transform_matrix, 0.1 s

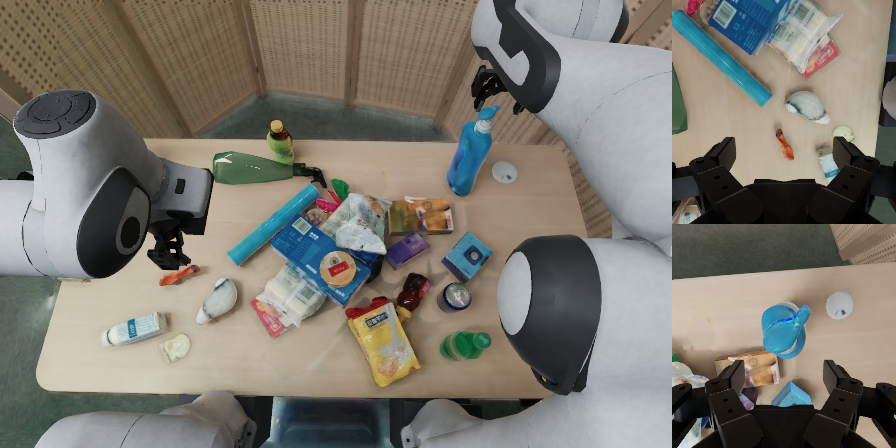R 640 -328 312, 0 0 -100, -6 -100 0, 70. L 330 252 324, 0 0 -100, -100 0 0, 85. Camera 119 -13 920, 37 2 -93, 4 -100 0
right matrix: 0.998 -0.060 -0.001 0.640 -0.060 -0.998 -0.005 -0.328 0.000 0.005 -1.000 0.312; gripper: 0.070
left matrix: 0.001 -1.000 0.001 0.330 -1.000 -0.001 0.004 0.252 -0.004 -0.001 -1.000 0.324; gripper: 0.085

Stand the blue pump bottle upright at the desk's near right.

right matrix: 1.000 -0.026 0.002 0.643 -0.026 -1.000 -0.003 -0.329 0.002 0.003 -1.000 0.308
